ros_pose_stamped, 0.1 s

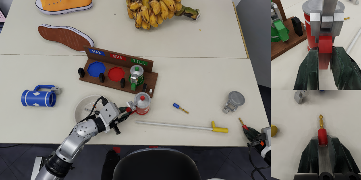R 175 -404 14, 80 16 -58, 20 -98 0, 12. L 256 44 78, 46 -82 -33, -87 -49 0, 14. Camera 79 30 678, 39 -2 -92, -5 -100 0
right_pose: {position: {x: 0.1754, y: -0.4039, z: 0.0137}, orientation: {x: -0.884, y: -0.088, z: -0.457, w: 0.045}}
right_gripper: {position: 0.0124}
left_pose: {position: {x: 0.2563, y: 0.0439, z: 0.0776}, orientation: {x: 0.705, y: -0.412, z: 0.498, w: 0.292}}
left_gripper: {position: 0.0140}

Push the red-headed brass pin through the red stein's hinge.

right_pose: {position: {x: 0.1746, y: -0.4029, z: 0.0097}, orientation: {x: -0.886, y: -0.087, z: -0.453, w: 0.046}}
right_gripper: {position: 0.0000}
left_pose: {position: {x: 0.2560, y: 0.0436, z: 0.0777}, orientation: {x: 0.705, y: -0.412, z: 0.498, w: 0.292}}
left_gripper: {position: 0.0000}
